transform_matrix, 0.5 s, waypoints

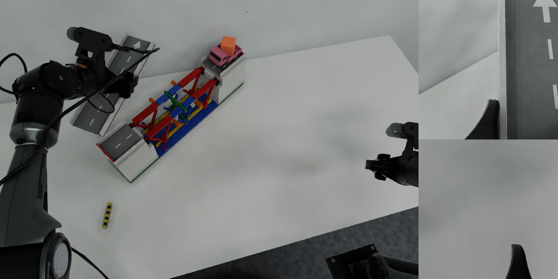R 206 -395 126, 37 -17 -91, -42 -91 0, 44. L 540 149 227, 58 -38 -72, -57 -82 -2, 76. Camera 98 54 740, 41 -11 -90, -26 -97 0
right matrix: 0.831 -0.418 0.367 0.206 -0.381 -0.908 -0.174 -0.395 0.406 0.005 -0.914 0.126; gripper: 0.044
left matrix: 0.581 -0.568 0.583 0.540 -0.420 -0.822 -0.384 0.149 0.697 -0.022 -0.716 0.227; gripper: 0.076

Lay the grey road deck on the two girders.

right matrix: 0.831 -0.418 0.367 0.206 -0.381 -0.908 -0.173 -0.395 0.406 0.004 -0.914 0.126
left matrix: 0.397 -0.849 0.349 0.528 -0.632 -0.528 -0.567 0.031 0.665 0.004 -0.746 0.191; gripper: 0.065
